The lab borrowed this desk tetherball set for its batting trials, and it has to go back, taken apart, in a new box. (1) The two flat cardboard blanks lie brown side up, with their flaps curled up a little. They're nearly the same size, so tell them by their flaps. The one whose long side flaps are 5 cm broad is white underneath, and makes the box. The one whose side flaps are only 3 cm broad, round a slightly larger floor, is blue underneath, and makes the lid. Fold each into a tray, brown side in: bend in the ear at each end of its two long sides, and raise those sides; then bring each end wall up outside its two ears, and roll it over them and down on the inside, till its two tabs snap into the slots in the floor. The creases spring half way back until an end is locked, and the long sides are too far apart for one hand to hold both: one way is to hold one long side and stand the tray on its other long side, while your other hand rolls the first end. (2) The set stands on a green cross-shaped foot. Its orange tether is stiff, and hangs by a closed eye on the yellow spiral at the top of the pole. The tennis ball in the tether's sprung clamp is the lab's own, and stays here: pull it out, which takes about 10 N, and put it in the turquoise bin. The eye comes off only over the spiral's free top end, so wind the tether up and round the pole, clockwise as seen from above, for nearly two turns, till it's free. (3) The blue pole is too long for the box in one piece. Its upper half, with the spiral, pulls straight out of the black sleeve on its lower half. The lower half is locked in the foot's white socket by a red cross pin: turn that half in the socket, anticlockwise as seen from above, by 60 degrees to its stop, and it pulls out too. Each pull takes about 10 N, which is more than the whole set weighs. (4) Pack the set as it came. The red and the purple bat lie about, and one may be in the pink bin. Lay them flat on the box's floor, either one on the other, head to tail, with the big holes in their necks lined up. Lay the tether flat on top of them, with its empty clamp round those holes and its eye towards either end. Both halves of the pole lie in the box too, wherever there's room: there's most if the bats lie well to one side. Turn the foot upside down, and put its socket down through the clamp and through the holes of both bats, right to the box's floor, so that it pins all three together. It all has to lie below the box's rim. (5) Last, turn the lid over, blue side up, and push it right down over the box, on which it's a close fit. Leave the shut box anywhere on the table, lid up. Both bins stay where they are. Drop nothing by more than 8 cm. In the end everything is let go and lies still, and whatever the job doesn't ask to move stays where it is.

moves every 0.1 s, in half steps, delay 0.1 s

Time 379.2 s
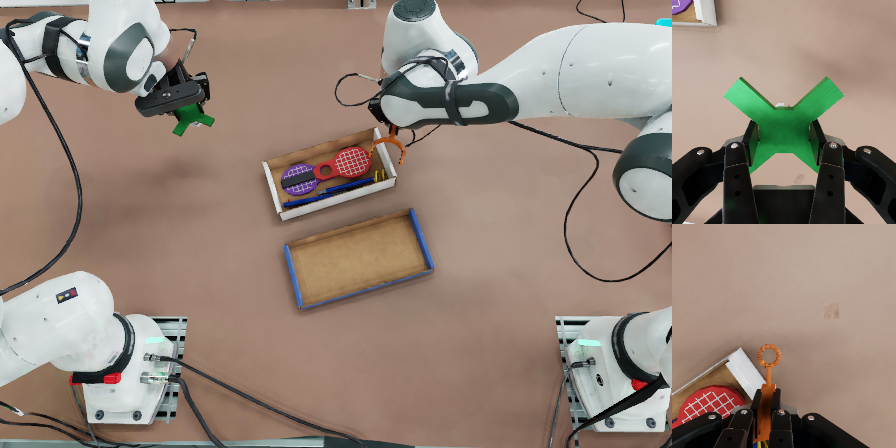C570 R522736391499600498595501467012e596615315 L408715392500600499406499467050e378591292

R454500493502556498490
R456500493502558498490
R456502495502558498490
R454502495502556498490
R454502495504556498490
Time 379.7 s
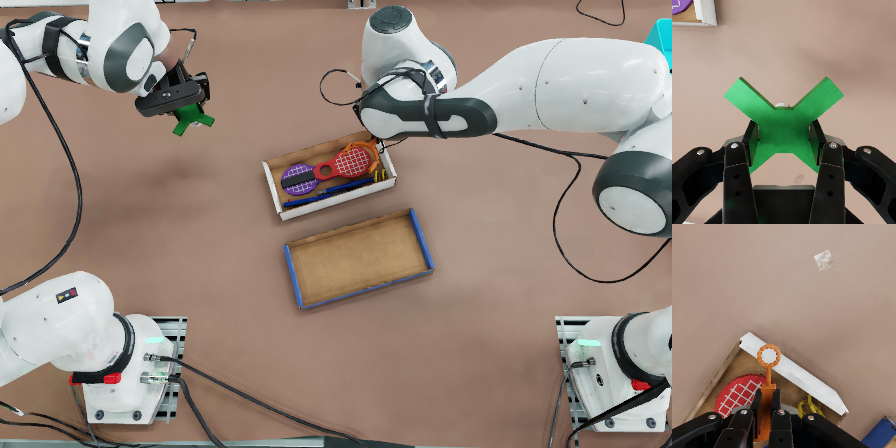C570 R512736386499600498577500436012e590617313 L408715392500600499406499467050e378591292

R454502495504556496490
R454502495504558496490
R454500495504558498490
R454506497504556498490
R456510499504554498490
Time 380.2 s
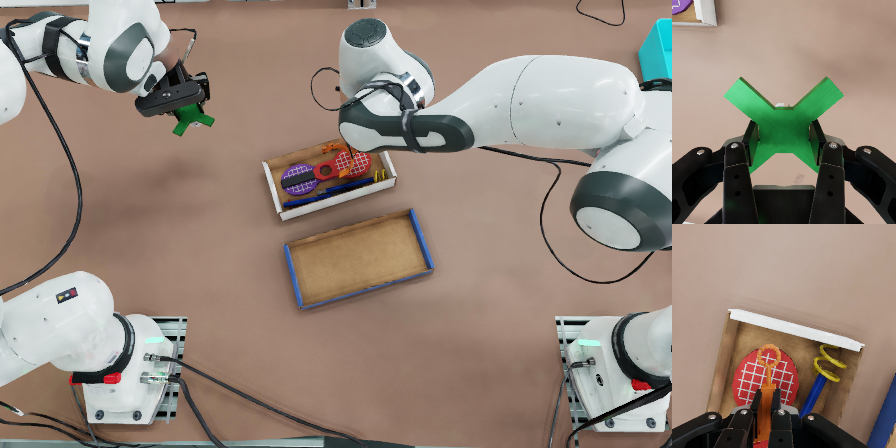C570 R502737381499600498550499413012e585621310 L408715392500600499406499467050e378591292

R474524508504538498490
R488534516504522498490
R500544520504512498490
R504546526504508500490
R502536526506506502490
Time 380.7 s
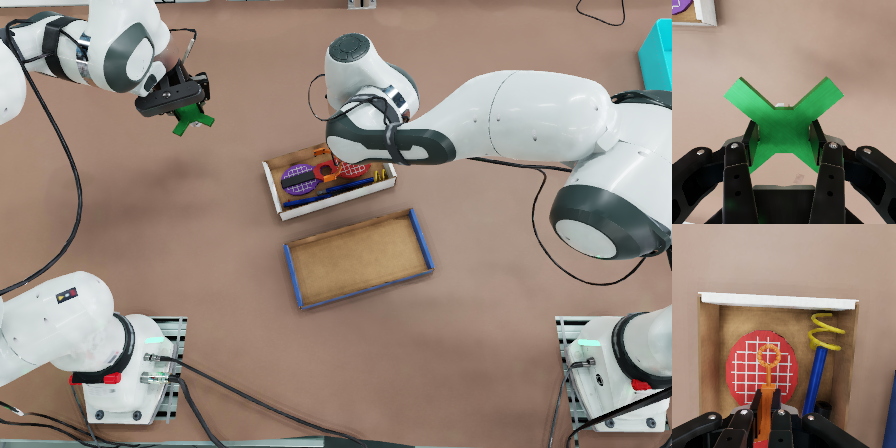C570 R497743379501600498533497406012e580625310 L408715392500600499406499467050e378591292

R500530526506504502490
R500524524506504502490
R500518524506504502490
R500516524506504502490
R500514524506504502490
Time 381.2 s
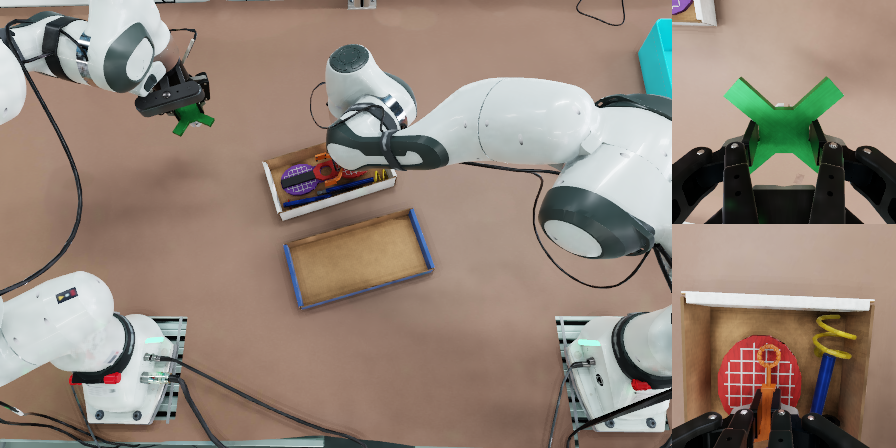C570 R497750379501600498533497406012e579628311 L408715392500600499406499467050e378591292

R500514524506504504490
R500514524506504504490
R500514522506504502490
R502508522504504502490
R500502522504504502490
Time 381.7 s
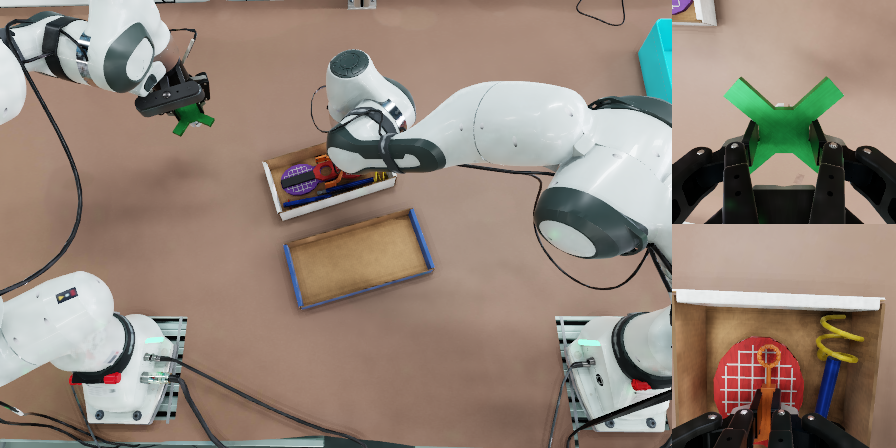C570 R497753379501600498533497406012e578630311 L408715392500600499406499467050e378591292

R500498524506504502490
R500498522506504502490
R502498522506504502490
R502498522506504502490
R502498520
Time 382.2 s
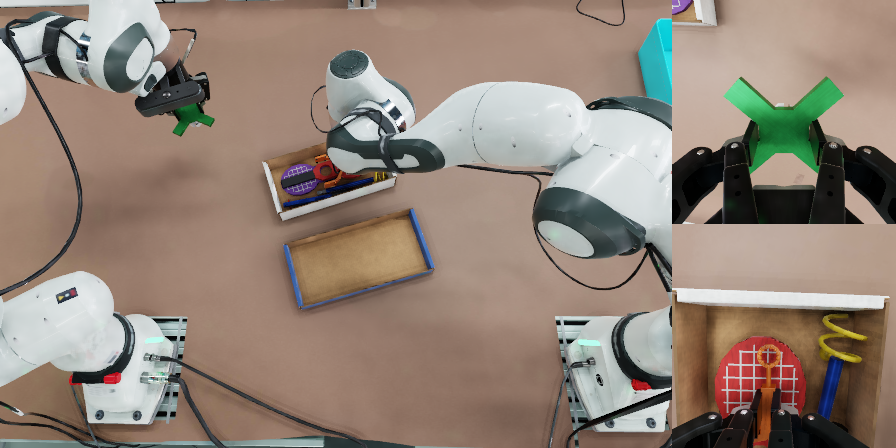C570 R497753380501600498532498405012e578630312 L408715392500600499406499467050e378591292

R502500514
R502500508
hold
hold
hold
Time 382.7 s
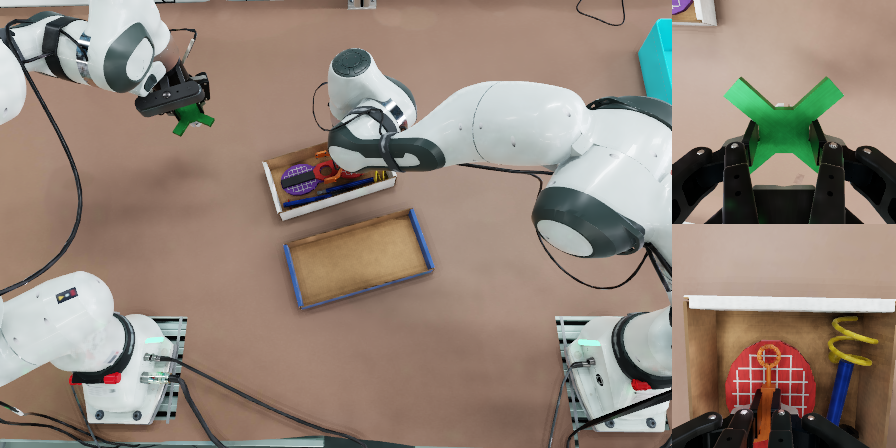C570 R497753382500600500531500405012e578630312 L408715392500600499406499467050e378591292

hold
R502500500500498500514
R502500500500498500514
R502500500500498500514
R502500500500498500506
hold
